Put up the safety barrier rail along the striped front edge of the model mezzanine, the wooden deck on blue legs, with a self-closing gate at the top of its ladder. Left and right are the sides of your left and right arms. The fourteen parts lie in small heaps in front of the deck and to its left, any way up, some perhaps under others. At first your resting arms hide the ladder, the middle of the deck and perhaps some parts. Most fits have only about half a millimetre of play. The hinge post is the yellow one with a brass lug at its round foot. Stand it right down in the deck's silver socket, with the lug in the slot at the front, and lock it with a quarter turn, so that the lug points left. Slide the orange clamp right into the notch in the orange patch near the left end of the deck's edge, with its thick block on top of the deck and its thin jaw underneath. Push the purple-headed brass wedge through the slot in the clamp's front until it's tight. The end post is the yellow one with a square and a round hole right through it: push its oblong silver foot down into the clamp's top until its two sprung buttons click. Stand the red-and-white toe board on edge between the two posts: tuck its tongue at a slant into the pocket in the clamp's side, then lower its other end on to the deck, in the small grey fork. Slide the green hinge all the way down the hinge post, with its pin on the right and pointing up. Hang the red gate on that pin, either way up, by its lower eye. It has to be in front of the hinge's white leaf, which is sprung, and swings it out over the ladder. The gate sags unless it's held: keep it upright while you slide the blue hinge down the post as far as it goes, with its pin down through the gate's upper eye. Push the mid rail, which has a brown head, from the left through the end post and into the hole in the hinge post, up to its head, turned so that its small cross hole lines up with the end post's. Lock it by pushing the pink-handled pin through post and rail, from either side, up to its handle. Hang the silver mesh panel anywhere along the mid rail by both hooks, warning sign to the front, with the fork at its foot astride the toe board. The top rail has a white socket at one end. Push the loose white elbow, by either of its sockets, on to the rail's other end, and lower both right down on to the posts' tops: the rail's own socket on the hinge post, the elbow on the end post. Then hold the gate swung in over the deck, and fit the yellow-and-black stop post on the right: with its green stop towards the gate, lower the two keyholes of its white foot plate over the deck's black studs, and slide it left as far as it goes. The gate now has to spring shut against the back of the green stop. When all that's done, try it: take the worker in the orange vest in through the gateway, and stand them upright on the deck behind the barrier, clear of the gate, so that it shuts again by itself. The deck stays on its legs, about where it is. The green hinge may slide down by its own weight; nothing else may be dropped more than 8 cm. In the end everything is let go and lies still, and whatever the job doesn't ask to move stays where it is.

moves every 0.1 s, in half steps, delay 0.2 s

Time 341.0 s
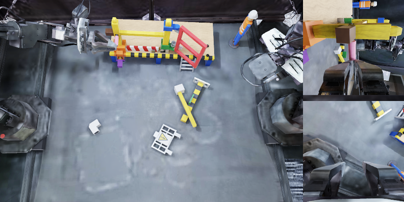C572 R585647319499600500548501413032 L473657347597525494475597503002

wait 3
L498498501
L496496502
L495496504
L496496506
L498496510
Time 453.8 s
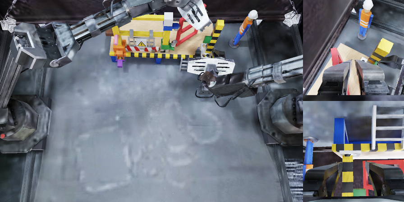C572 R551676357504551586600501495042 L544646367561574529457500590004

R495498498
R495498498
R495498498
R496498500
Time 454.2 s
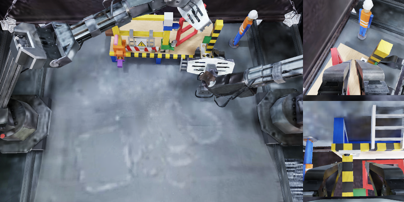C572 R550676357504551586600501495043 L543646367561574529457500590004

R496498500
R508492488 L501498493
R521484478 L505498485500502500500
R524472464 L506500478
R524468460 L506500472498504501500
R542458465497506499500 L507500465499506503500
R559450471495510498500 L506496463499506503500
R552466485495512498500 L503494471
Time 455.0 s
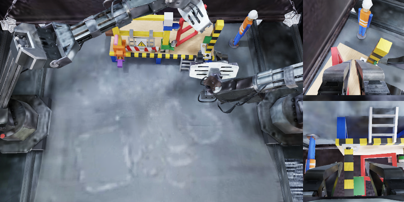C572 R551671351501551586600502498043 L544647366561574529457501590004

R562470494491512495500 L503492466499506503500
R575468497489512494500 L500492463498506505500
R587462496487514495500 L499486457498506505500
R568478502492512497500 L502484462499506503500
